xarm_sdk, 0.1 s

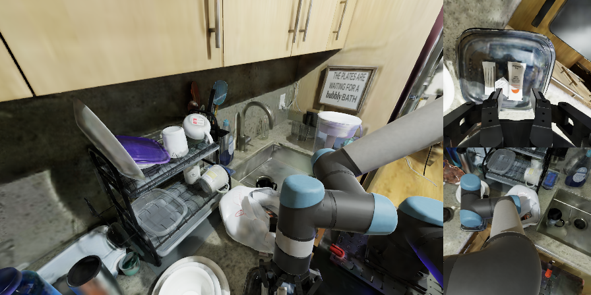R 222 373 272, -14 23 -96, -86 -50 1, 39. Camera 207 602 800, 57 -64 -51, -75 -66 -3
arm.set_servo_cartesian([222.4, 373.3, 271.7, 179.3, 15.5, -59.9])
arm.set_gripper_position(395)

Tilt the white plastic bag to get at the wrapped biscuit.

arm.set_servo_cartesian([261.5, 343.7, 314.8, 177.6, 13.6, -76.1])
arm.set_gripper_position(404)
